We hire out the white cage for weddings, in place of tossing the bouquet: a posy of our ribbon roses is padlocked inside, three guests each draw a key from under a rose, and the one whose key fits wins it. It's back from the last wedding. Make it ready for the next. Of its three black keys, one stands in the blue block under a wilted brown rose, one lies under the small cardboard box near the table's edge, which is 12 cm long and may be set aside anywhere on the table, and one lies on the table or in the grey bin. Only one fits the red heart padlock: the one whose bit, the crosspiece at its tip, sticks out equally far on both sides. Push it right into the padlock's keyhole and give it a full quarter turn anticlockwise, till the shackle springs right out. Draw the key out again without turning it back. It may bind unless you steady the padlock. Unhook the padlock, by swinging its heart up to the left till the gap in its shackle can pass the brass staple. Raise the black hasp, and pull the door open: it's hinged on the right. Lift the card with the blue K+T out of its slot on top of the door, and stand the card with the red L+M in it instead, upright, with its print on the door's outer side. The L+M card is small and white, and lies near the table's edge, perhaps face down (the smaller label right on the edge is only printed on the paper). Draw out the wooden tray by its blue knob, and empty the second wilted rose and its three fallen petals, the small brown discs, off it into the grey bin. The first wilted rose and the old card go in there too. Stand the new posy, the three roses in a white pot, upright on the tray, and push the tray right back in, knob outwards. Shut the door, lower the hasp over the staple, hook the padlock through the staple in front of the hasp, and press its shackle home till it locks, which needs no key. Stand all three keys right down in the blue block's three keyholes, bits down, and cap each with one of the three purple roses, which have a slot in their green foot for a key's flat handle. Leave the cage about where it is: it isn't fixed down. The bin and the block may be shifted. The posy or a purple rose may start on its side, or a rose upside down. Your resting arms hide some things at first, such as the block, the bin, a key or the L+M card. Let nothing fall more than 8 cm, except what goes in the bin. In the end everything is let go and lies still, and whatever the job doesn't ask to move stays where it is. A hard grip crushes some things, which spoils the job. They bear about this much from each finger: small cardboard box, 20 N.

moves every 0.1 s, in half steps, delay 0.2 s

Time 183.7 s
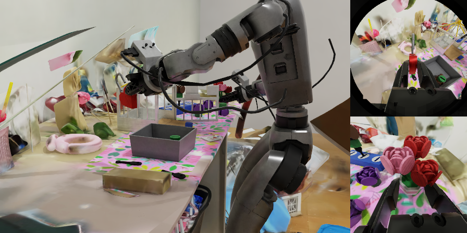C513 R545583656419534548551500586046e597534608 L475545497439542567574500567016e543504474

R498502500500500500460
hold
hold
hold
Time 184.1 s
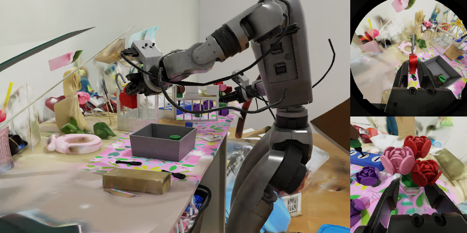C513 R545583656419534548551499586046e597534608 L475545497439542567574500567016e543504474

hold
R500490500
R500476500
R487452497500498498490
R470434496503494497490
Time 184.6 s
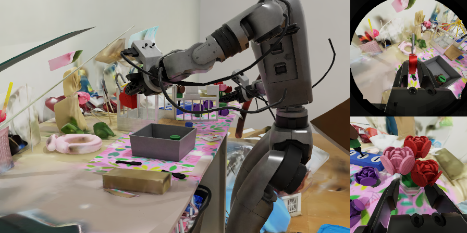C513 R545582656420535548551499586046e598533609 L475545497439542567574500567016e543504474

R432424482506486488490
R406424472508482480490
R395424454509478475490
R400424438507480476490
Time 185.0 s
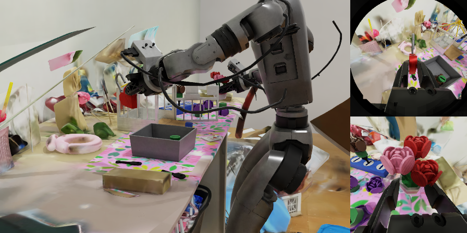C513 R540572655420539546547493588046e603524614 L475545497439542567574500567016e543504474

R411424426508484480490
R418420418509488486490
R430424407508490492490
R441426401509492494490
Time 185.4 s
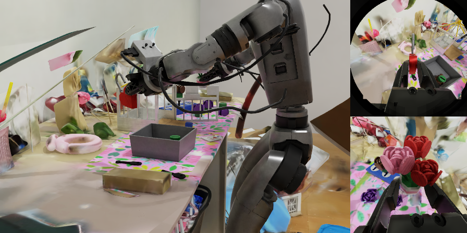C513 R526561647422548540536483592046e599514623 L475545497439542567574500567016e543504474

R455436389508494498490
R465446383506494501490
R480462375505494505490
R489474371504494507490
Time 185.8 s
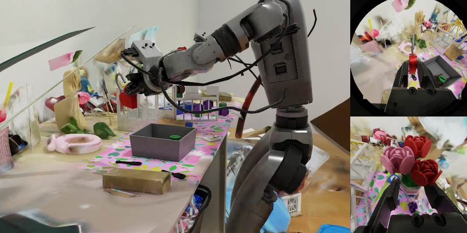C513 R513547628421548539531477592046e588515627 L475545497439542567574500567016e543504474

R497496367503492512490
R497508369502490516490
R497528378502486520490
R494538384499482523490
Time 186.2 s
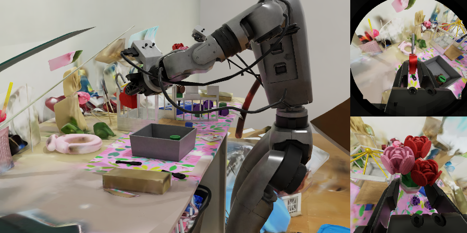C513 R510544605418544535529480594046e577528622 L475545497439542567574500567016e543504474

R494562399495476522490
R489576404489472523490
R487582425486468522490
R485580436484466518490
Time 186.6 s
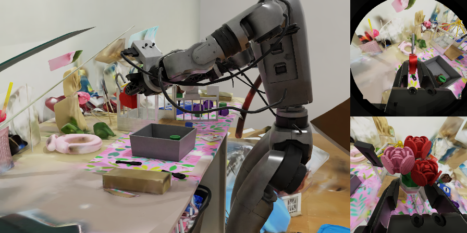C513 R510552588412539527522484596046e575538611 L475545497439542567574500567016e543504474

R486568458485470516490
R489558468486476511490
R491534477488482511490
R494518481492486508490
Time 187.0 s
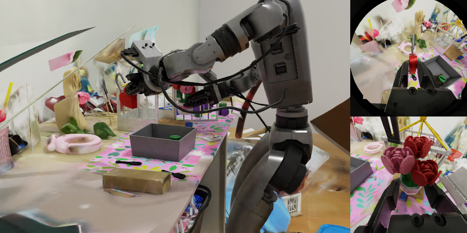C513 R508571578406534507505494600046e578540608 L475545497439542567574500567016e543504474

R496500482495490507490
R496492482497494507490
R496492484499496504490
R496492484499496504490
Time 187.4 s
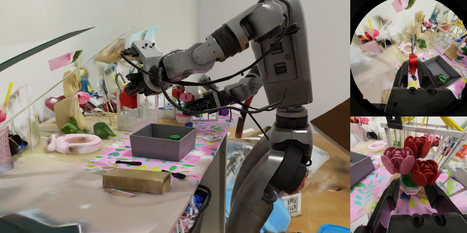C513 R507575577405532501501497600046e578541606 L475545497439542567574500567016e543504474

R499492486499494504490
R499492486499494504490
R498490484498494502490
R499490486
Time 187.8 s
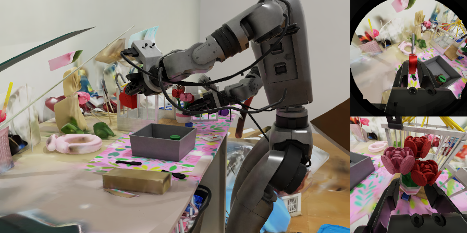C513 R507575577405532501501498600046e578541606 L475545497439542567574500567016e543504474

R499490486
R497490486
R497490486
R497490486
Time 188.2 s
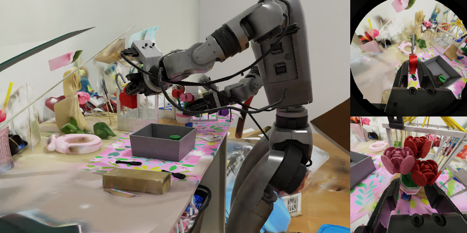C513 R507575577405532501500498600046e578541606 L475545497439542567574500567016e543504474

R497490486
R497490486
R497492488
R498492492
R499494496
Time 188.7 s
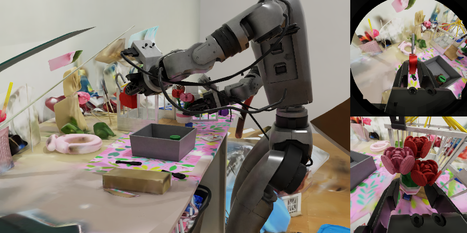C513 R507575576405532500499497600046e578541606 L475545497439542567574500567016e543504474

R497494497
R497496497
R498496498
R498496498
R498496498
R500496498
R498496498
R498496498
R498496498
R498496498
R488500503501500504490
R477506507503500503490
R464512514505500503490
R457516520
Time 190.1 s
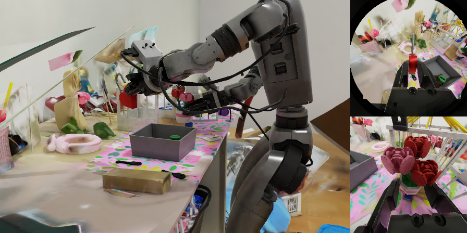C513 R506575576405531499498498600046e577541606 L475545497439542567574500567016e543504474

R460524523
R462522521
R473522516
R480520513
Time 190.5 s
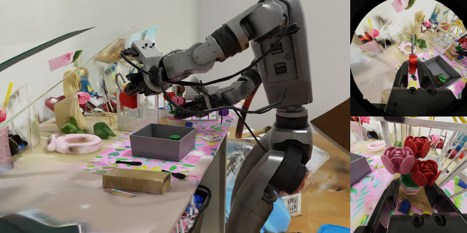C513 R500578578405531499497495600046e573542604 L475545497439542567574500567016e543504474

R490516508
R494514508
R499514506503502497521
R502514508505502495521
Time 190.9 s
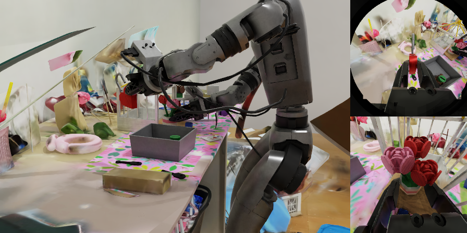C513 R497580578404529498497497600046e570543602 L475545497439542567574500567016e543504474

R504512507505502495518
hold
hold
hold
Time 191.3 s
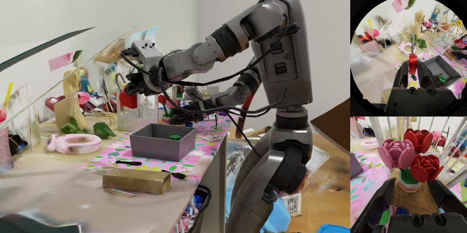C513 R497582579405531499498495600065e570543602 L475545497439542567574500567016e543504474

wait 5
R510496500
R520494500
R538486497
R548480493498500500500
R542486488496508491500
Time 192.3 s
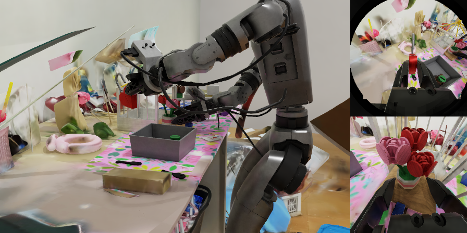C513 R499582580405532501499495600065e572543603 L475545497439542567574500567016e543504474

R532494480493518479500
R524506478491524471494
R522514479490526465494
R520516481490526465488
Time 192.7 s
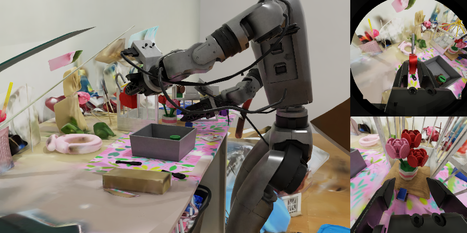C513 R506580579408539507506497600064e577542604 L475545497439542567574500567016e543504474

R519516485490526465488
R515516486492522473488
R512520489493518479489
R506520492495510489488
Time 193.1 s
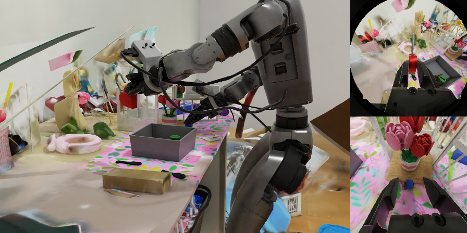C513 R510583576420557518522499598049e576544600 L475545497439542567574500567016e543504474

R503522497499504494488
R502514498500500498488
R499506494498500500488
R499500494498500500488
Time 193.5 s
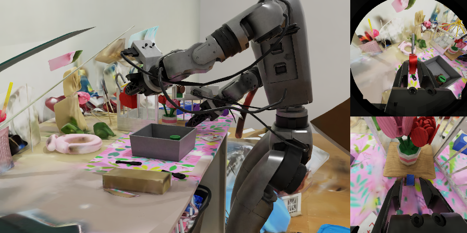C513 R511586576425562523528499596034e575545597 L475545497439542567574500567016e543504474

R499498494498500500488
R499498494498500500488
R499498494498500500490
R499498494498498500492
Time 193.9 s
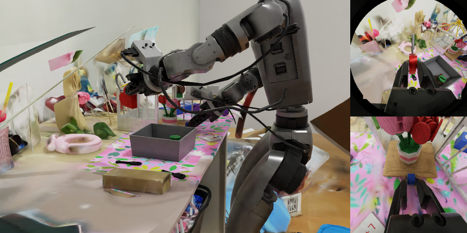C513 R511587576425563522528499596016e575545597 L475545497439542567574500567016e543504474

R499498494498498500495
R499498494498498500495
R499498494498500500504
R499498494
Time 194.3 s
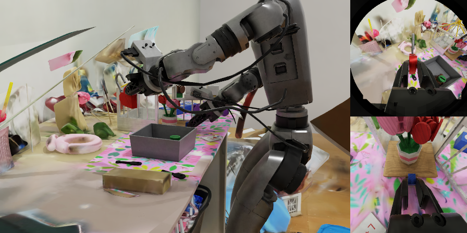C513 R511587576425563523528499596014e575545597 L475545497439542567574500567016e543504474

R499498494
R499498494
R499498494
R499498496
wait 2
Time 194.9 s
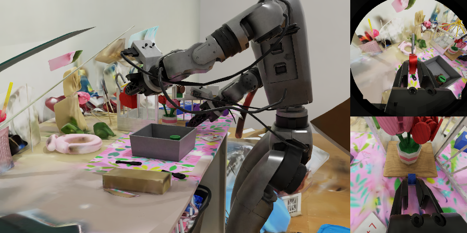C513 R511587575426563522528499596014e575545596 L475545497439542567574500567016e543504474

R492498500500502498500
R484498502499504496500
R477498505501506496500
R473498508501508494500
R468500511501508496500
R464500512502506498500
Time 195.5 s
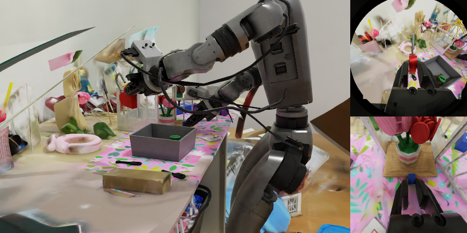C513 R509586576427564524531499595014e572545595 L475545497439542567574500567016e543504474

R468502513
R474502512500504500500
R485502507500502498514
R493502506500502498505
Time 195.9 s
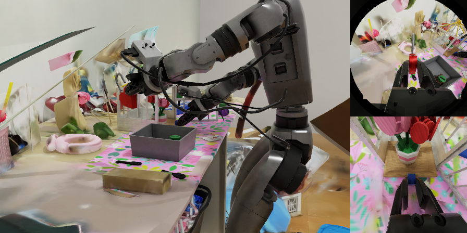C513 R503586577429565526533498594014e568545594 L475545497439542567574500567016e543504474

R498502502
hold
hold
hold
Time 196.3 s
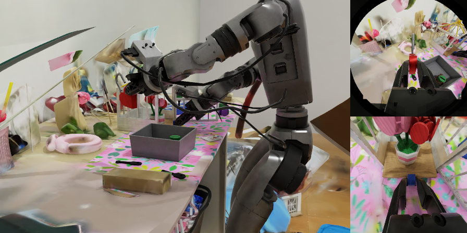C513 R502586577429566527534499594019e567545594 L475545497439542567574500567016e543504474

hold
R498500502503500505500
R498498500505500511500
R498496500510500524500
R498496500513500532500
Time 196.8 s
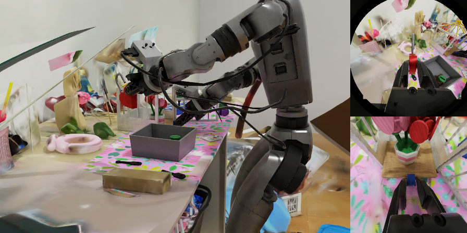C513 R502587578429565527534499594019e567545594 L475545497439542567574500567016e543504474

R498494500514498534500
R498492498513498532500
R498494498512498524500
R500496498508498517500
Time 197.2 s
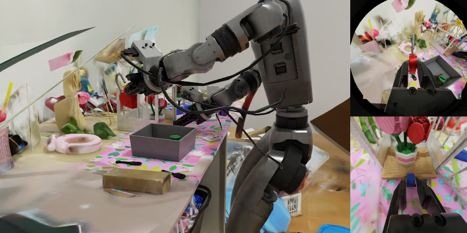C513 R501587578420551531535499593019e569545591 L475545497439542567574500567016e543504474

R502496498506496509494
R502498498503496505494
R502498498502498502491
R502500498502498502492
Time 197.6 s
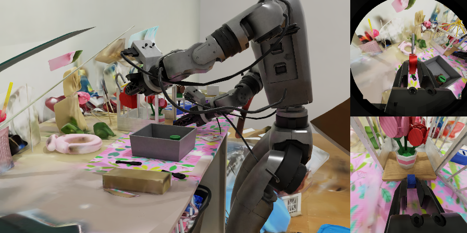C513 R501586578416543532535498594016e570546590 L475545497439542567574500567016e543504474

R503500497502498500492
R503500497502498500495
R504500499502498500504
hold
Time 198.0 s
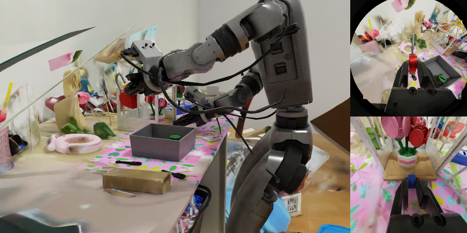C513 R501586578415543532535499594014e570546590 L475545497439542567574500567016e543504474

hold
hold
hold
hold
R490500502
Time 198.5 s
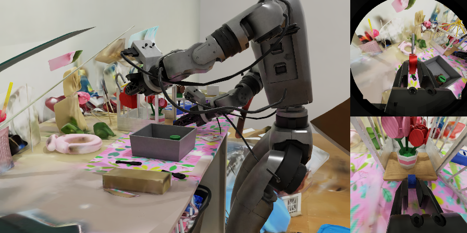C513 R501586578415543532535499594014e570546590 L475545497439542567574500567016e543504474

R479500507502500502500
R464500512
R457500518500504502500
R463502517
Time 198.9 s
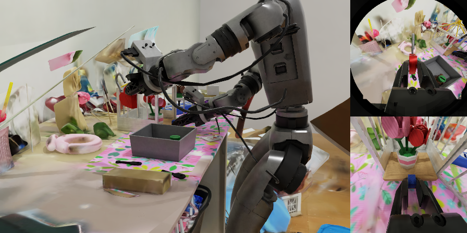C513 R499586578415541532534497594014e568545590 L475545497439542567574500567016e543504474

R470502513
R478502511
R482502510
R485502507
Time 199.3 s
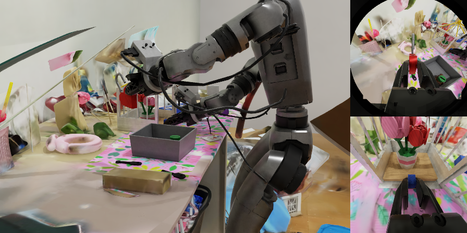C513 R493586580414540532534497594014e564545589 L475545497439542567574500567016e543504474

R485502507
R489502507
R495502505
hold
